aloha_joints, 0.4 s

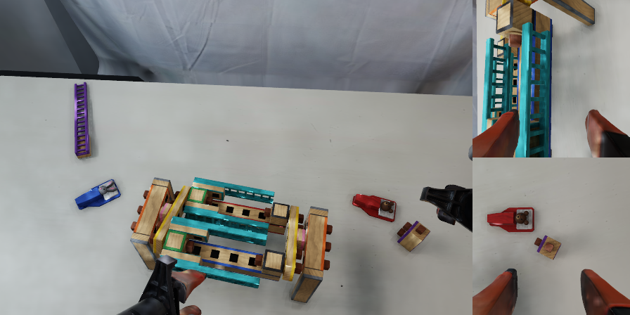R joints -11 67 -51 -1 55 8, 262 -354 221, 43 -12 -90, -32 -95 -2, 44. L joints -81 59 -28 55 39 -16, 123 60 189, 56 -51 -65, -70 12 -70, 50. Camera -7 -9 758, 55 3 -83, 5 -100 0
[-1.409, 1.036, -0.484, 0.968, 0.682, -0.286, 0.50, -0.197, 1.162, -0.897, -0.024, 0.955, 0.133, 0.44]

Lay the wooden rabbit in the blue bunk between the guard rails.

[-1.464, 0.974, -0.523, 0.913, 0.816, -0.232, 0.50, -0.197, 1.162, -0.897, -0.024, 0.955, 0.133, 0.46]
